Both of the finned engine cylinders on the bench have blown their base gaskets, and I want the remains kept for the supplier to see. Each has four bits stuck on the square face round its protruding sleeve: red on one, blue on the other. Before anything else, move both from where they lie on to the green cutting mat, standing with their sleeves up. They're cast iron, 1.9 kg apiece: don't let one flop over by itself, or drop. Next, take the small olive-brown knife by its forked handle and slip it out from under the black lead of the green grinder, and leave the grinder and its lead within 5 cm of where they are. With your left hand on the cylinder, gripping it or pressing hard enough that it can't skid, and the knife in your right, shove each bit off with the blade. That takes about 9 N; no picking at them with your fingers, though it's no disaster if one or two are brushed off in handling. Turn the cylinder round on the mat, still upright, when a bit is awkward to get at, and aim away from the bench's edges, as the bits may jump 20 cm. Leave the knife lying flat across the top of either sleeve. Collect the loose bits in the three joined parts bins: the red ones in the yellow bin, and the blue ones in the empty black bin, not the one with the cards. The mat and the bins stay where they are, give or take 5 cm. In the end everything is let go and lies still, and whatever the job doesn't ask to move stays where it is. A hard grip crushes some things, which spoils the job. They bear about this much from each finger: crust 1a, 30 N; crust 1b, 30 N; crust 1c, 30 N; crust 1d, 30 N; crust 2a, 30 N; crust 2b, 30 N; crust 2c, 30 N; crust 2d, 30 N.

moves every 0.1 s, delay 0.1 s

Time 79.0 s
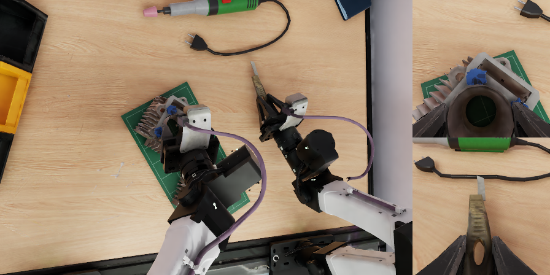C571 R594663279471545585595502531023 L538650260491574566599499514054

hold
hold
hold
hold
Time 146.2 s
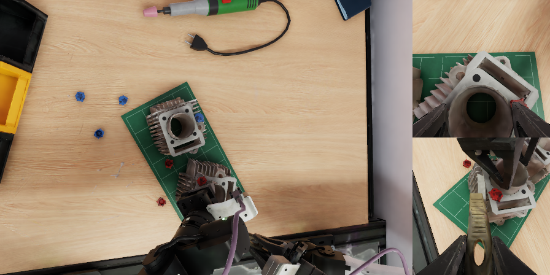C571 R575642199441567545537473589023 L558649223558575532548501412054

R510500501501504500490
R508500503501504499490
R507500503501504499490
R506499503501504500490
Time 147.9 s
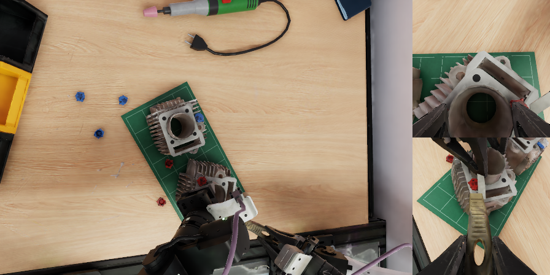C571 R582641205445568549545475586023 L558649222558575532548501412054

R503493500495480499490
R500489498495478500490
R498486497496478502490
R497486498496477502490
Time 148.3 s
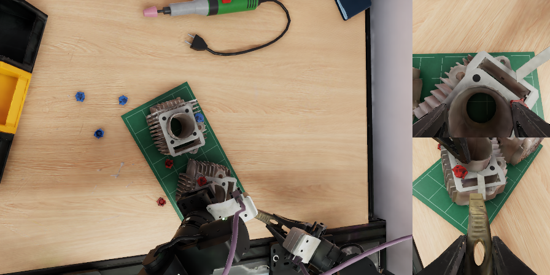C571 R587641210445572543541478588023 L558649222558575532548501412054

R497488498495477502490
R498488499495477503490
R497486500496478504490
R498484502496477505490
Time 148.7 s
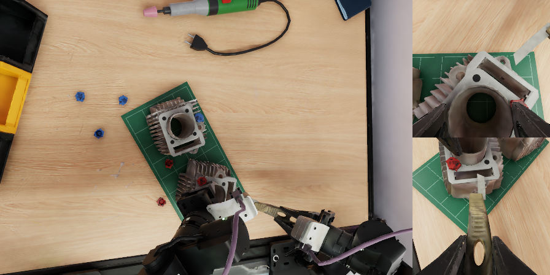C571 R591640214444576532532484593023 L559649222558575532548501412054

R499483505496476506490
R501482508495476506490
R502483508495476507490
R496483508496476508490
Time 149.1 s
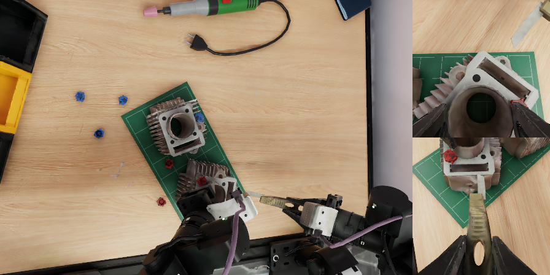C571 R595639218443579521522490597023 L559649222558575532548501412054

R491483510496477508490
R487484511496479508490
R487484514495481508490
R486485515495483508490
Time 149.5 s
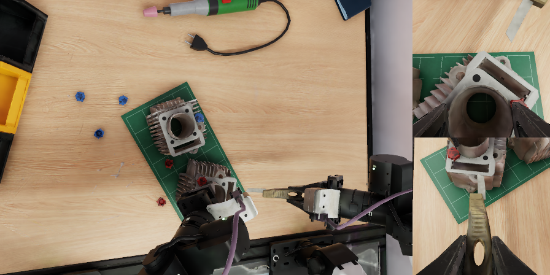C571 R595638225441581503502498600023 L559649222558575532548501412054

R484484515494484509490
R482485515494485509490
R481486515492486508490
R480486514492486508490
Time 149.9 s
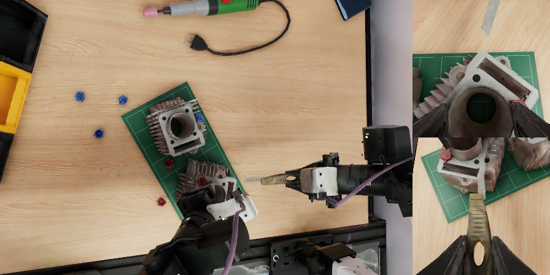C571 R593637234442581492490503599023 L559649222558575532548501412054

R480486514491486508490
R481487513490486508490
R482487512489486508490
R480497507489487507490
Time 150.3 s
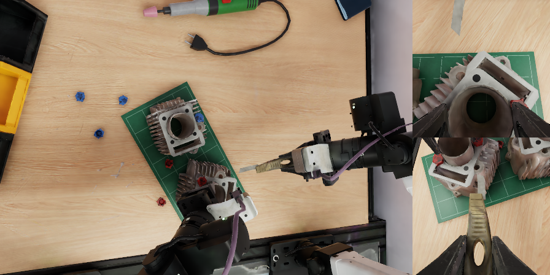C571 R589636241444581482480508598023 L559649222558575532548501412054

R479506502490489507490
R483506494491492507490
R483506491493495507490
R483503491496498508490
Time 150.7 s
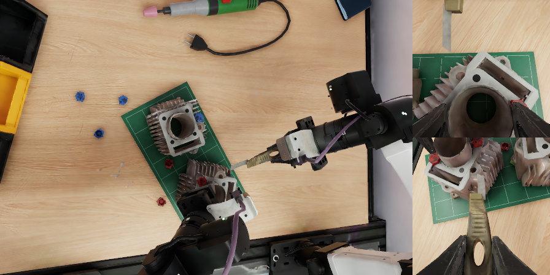C571 R585641244447579470470515594023 L559649222558575532548500412054

R481503491497499508490
R483503491496500508490
R484500492496501508490
R484498493496502508490
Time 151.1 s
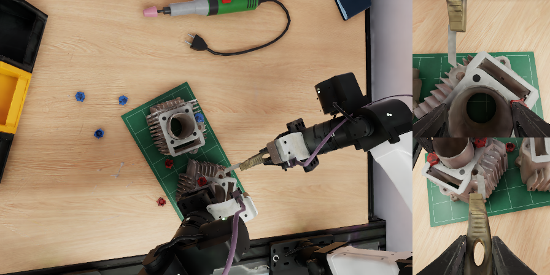C571 R582644243448580470467514593023 L559649222558575532548500412054

R483498492495502508490
R482497491495502508490
R483496491495502507490
R484497491495502507490
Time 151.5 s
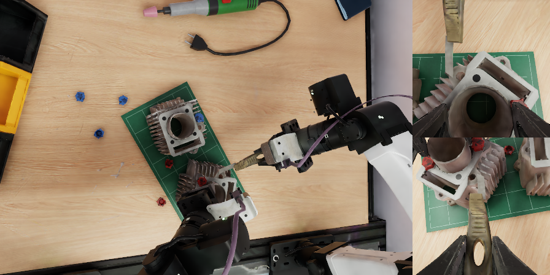C571 R580645242446579469467514593023 L559649222558575532548500412054

R487497492496501506490
R490496493496501506490
R493494493496501505490
R495494493496502505490
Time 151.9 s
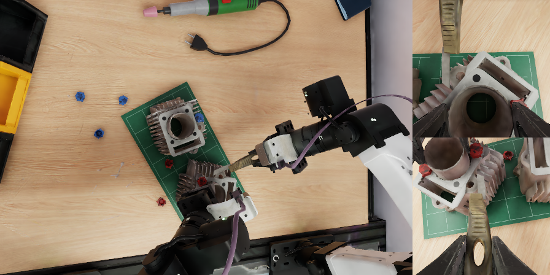C571 R578646242446578470467513593023 L559649222558575532548500412054

R495494493495501505490
R495494492495501505490
R495493493496501505490
R496494493496501504490
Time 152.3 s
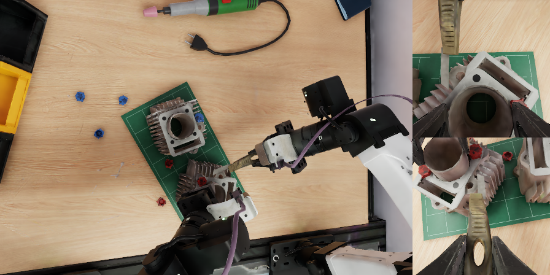C571 R577646242445577469468514594023 L559649222558575532548500412054

R497494494497501503490
R498495496498501502490
R499496498
R500497499
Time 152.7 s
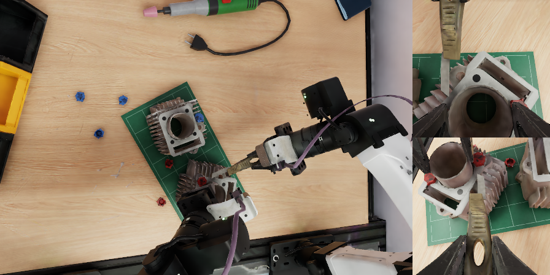C571 R576645240442575467468516593023 L559649222558575532548500412054

R500498500
hold
hold
hold
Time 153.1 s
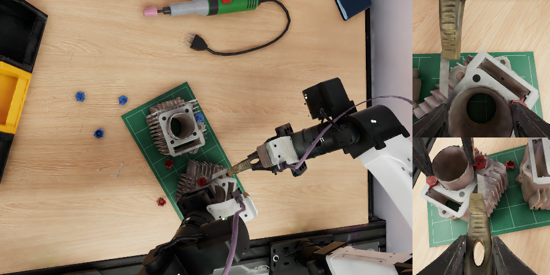C571 R576644240442575467468516593023 L559649222558575532548500412054

hold
R500503500
R499505498
R499506497502500500490
R497507498503500501490
R497504502504500501490
R497502504504500501490
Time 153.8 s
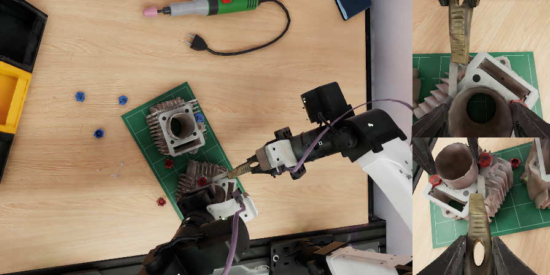C571 R576646238442575468469517594023 L559649222558575531548500412054

R490501503
R484501502
R471498500
R461495500
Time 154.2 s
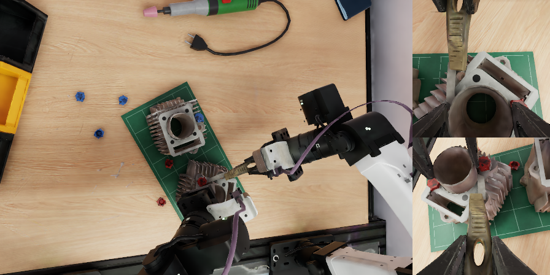C571 R573646237442575467468516593023 L559649222558575531548500412054

R467495502
R478495506503501502490
R489496505
R506493509
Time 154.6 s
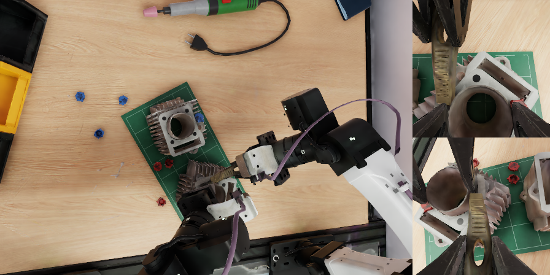C571 R567646236444576468469516594023 L559649222558575531547500412054

R518491511501500503490
R527490513501500503490
R524492512502499502490
R521493510502498503490
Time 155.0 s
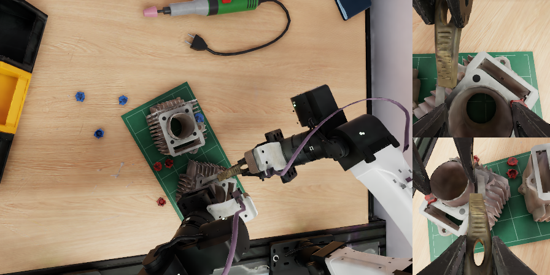C571 R573644238442575469472517594023 L559649222558575531547500412054

R517494507502496504490
R517494508502496505490
R516495510502497505490
R513497509501497504490
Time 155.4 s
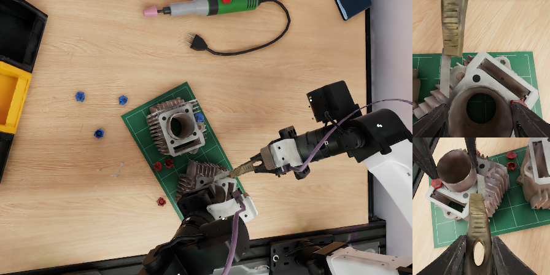C571 R578642239440574469470516594023 L559649222558575531547500412054

R510498507500497504490
R509500507500498503490
R509500507500498503490
R509500508500498503490
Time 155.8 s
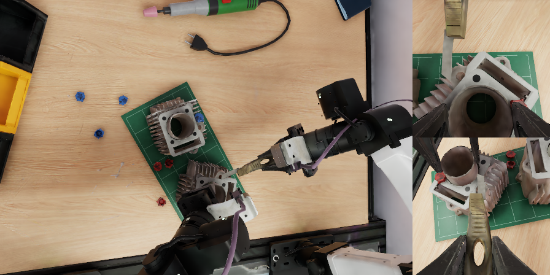C571 R581641240439572468469515594023 L559649222558575531547500412054

R508500508500498503490
R505501507
R503502505
R501502505
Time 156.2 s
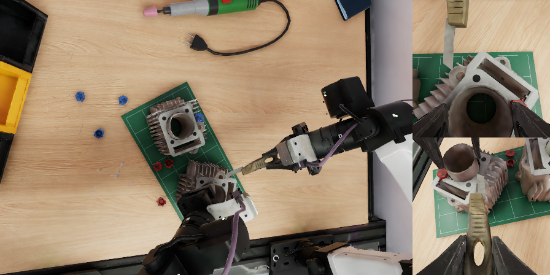C571 R583640241438571467468515594023 L559649222558575531547500412054

R501502506
R501502506
R501502505
R501502503
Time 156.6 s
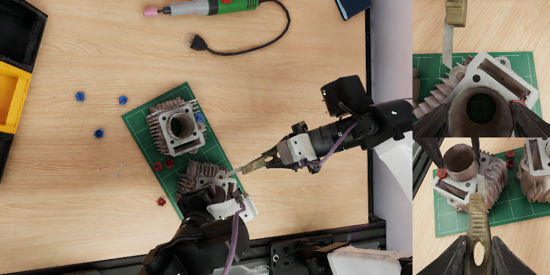C571 R583641241438571467467515593023 L559649222558575531547500412054

hold
hold
hold
hold
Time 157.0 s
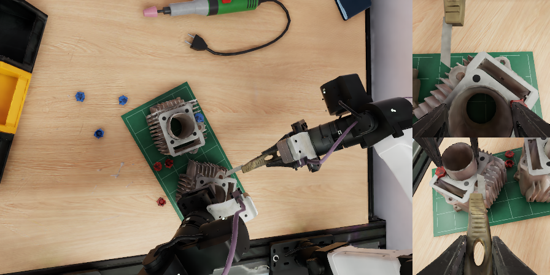C571 R583641242437571467467514593023 L559649222558575531547500412054

hold
R507499492503503500490 L500499500499503500490
R514497484506505499490 L500499499499507500490
R521496477508507499490 L501498499499514500490
R523492476512508499490 L501497498499519500490
R522493478514508499490 L502497499499523500490
R521498478513508498490 L502496499499524500490
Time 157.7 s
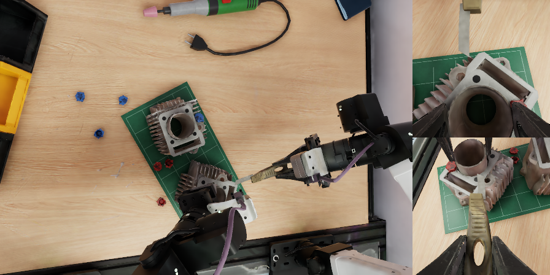C571 R590638234434572477475508596023 L559649221562576521533499406054

R520501478512508498490 L504495499500526499490
R519502478512508497490 L505495498500527499490
R511504478512508497490 L506495498501528498490
R503505478512507497490 L506495497501529498490
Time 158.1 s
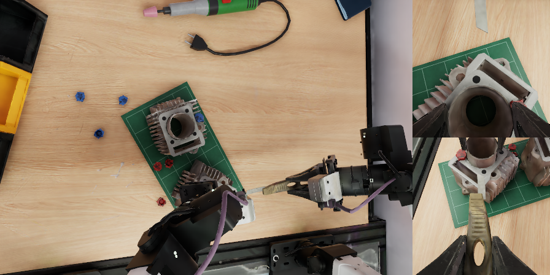C571 R595637226432573490483497599023 L558649221564577505512497401054

R497507478512507497490 L506496496502529497490
R495508480510509497490 L505496496502530498490
R491509481509509497490 L504496495502530498490
R489509483509510497490 L503497495502530498490
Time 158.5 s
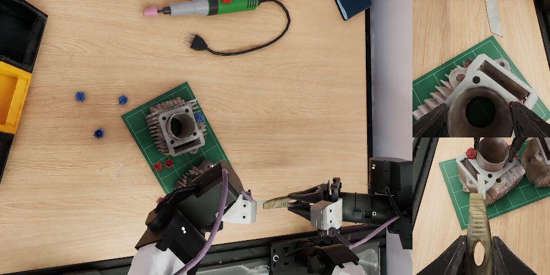C571 R594637217432573503489486598023 L560649221564576488487496401054

R488510484508511496490 L502497494502530498490
R488510486508512497490 L501498493501530498490
R489510494507513497490 L500498494501529498490
R489511501505513497490 L498499493501529498490
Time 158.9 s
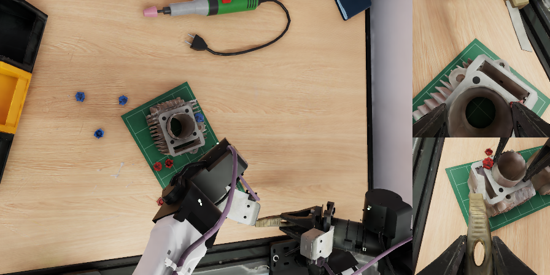C571 R589638207432573511491477597023 L562649221560575472461496408054

R489512508504514498490 L496500493502526499490
R489511510505513498490 L495500494502523500490
R492507513506512499490 L493500495502517501490
R492504517507511500490 L492500496502512502490
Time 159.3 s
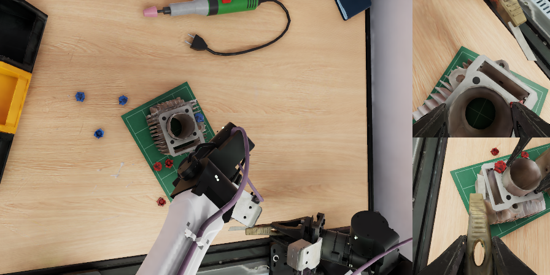C571 R586641204435575512493478597023 L563649220556573461445497417054

R493504520506510501490 L491500496502508502490
R492505520506509501490 L492500497502507503490
R490504518506507501490 L492500498502506504490
R489504518506506501490 L492500498502506504490
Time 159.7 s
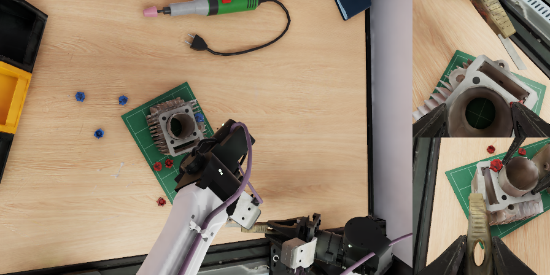C571 R584642205436575516497477597023 L563649219554572457438498421054

R489505517506506501490 L492500499502505504490
R492504517506506501490 L493500499502504504490
R494502516506505501490 L493500499502504504490
R496500515506505502490 L494501500502503504490
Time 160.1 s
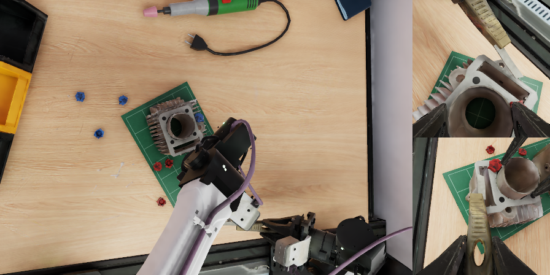C571 R582644205436575517498477597023 L562649218551572454434498425054

R496500514506505502490 L495500501502501504490
R496500513506505502490 L496500502502500503490
R497500513506505501490 L497500502501499503490
R497498512505504502490 L498500503
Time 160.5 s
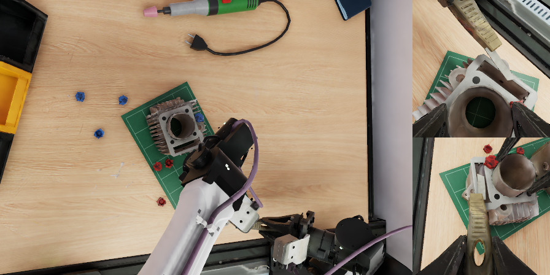C571 R582645206437576518500476597023 L562649218549574453432498426054

R496495510505503502490 L498500503
R497495507504501502490 L498500503
R498497504 L499500503
R499499501 L499500503
